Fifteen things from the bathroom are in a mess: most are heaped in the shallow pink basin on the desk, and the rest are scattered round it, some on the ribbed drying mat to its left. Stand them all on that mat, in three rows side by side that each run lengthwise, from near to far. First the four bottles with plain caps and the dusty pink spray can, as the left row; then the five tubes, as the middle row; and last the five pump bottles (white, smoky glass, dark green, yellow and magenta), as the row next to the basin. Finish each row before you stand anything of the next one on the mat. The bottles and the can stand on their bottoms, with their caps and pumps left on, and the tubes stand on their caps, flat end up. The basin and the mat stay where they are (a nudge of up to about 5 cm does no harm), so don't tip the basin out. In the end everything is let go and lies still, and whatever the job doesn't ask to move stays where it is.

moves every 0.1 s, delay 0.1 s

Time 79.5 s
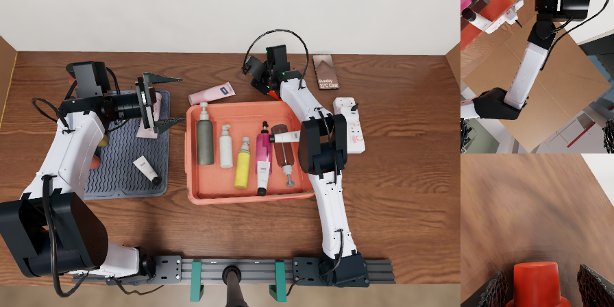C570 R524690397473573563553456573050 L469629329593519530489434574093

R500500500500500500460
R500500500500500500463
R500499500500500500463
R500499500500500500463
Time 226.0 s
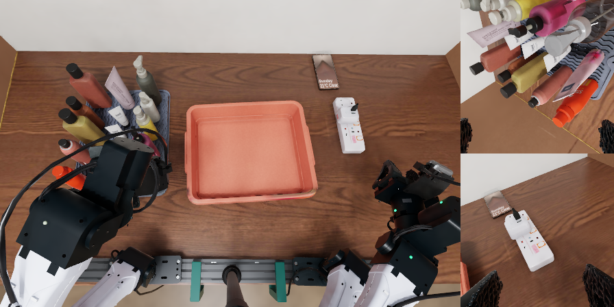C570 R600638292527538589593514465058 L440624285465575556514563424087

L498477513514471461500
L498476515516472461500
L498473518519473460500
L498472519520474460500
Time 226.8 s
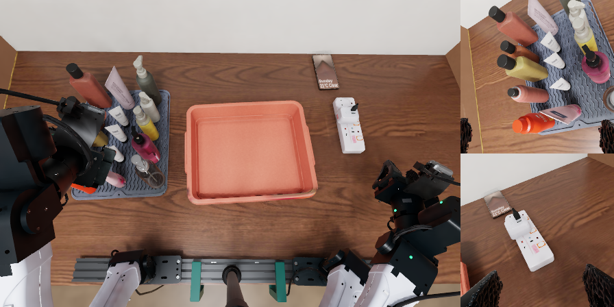C570 R600638292527538589593514465058 L426608292475571566590543488087

L498467522528485459500
L499469521527488460500
L501476519523493464500
L504482516519497469500
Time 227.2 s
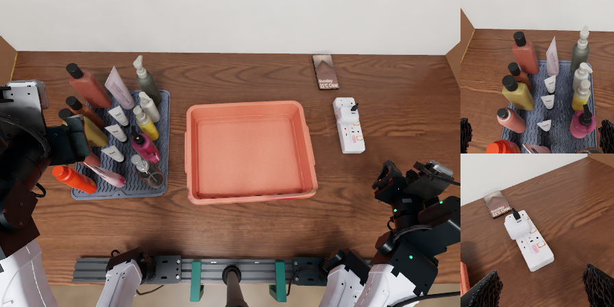C570 R600638292527538589593514465058 L418598298478555581598508520087

L509493511511502478500
L513498507506505486500
L513499505503506492500
L510499504502505495500
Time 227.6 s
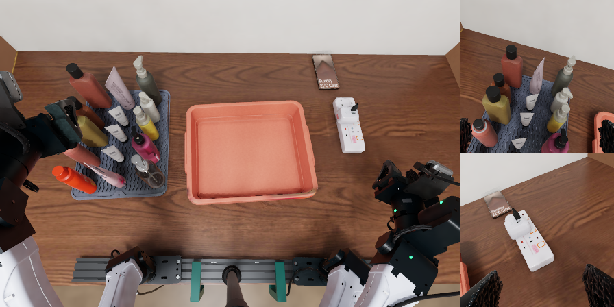C570 R600638292527538589593514465058 L417595301484548586596487525087

L509499504502505497500
L508499504502505498500
L507499503501505499500
L505500502501503499500
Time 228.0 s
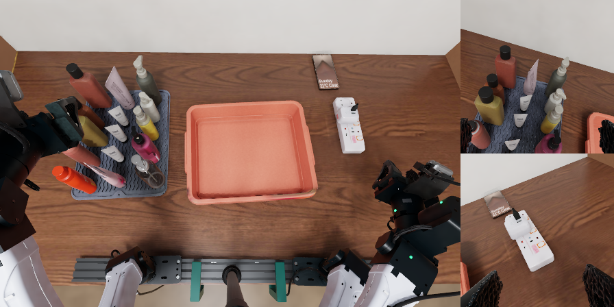C570 R600638292527538589593514465058 L419594301487547587596484523087

L503500501
hold
hold
hold
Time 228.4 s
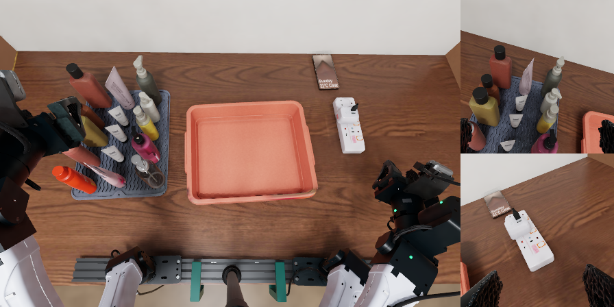C570 R600638292527538589593514465058 L420595302489547588596483521087

hold
hold
hold
hold
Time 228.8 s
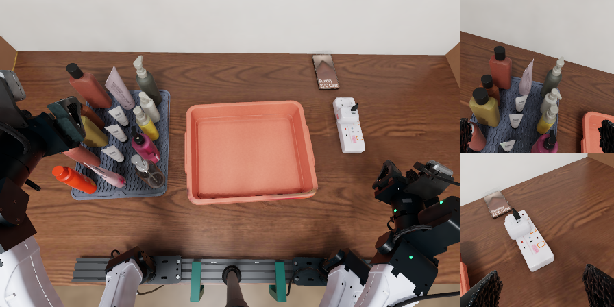C570 R600638292527538589593514465058 L420594302489546588596483521087

hold
hold
hold
hold
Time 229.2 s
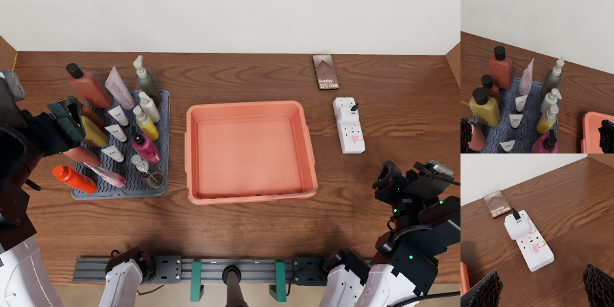C570 R600638292527538589593514465058 L420594302489546588596483521087

hold
hold
hold
hold
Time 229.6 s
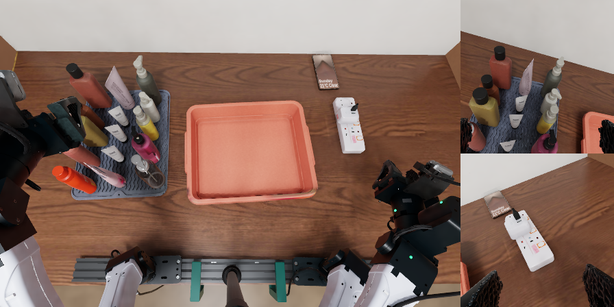C570 R600638292527538589593514465058 L420594302489546588596483521087

done
